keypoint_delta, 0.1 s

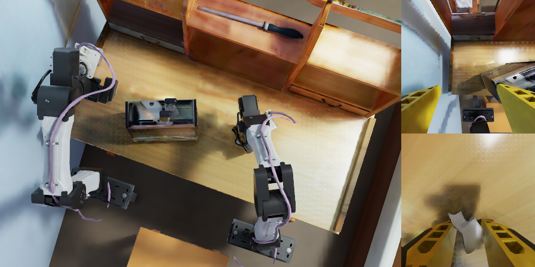R 152 1494 254, -2 100 1, 55 2 -83, 39. L -286 1181 366, 14 87 47, 95 1 -31, 94. Camera 1507, 0 98 18, 100 0 0

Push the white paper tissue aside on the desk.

R524495461500501504504500496 L500500500504500499496500501
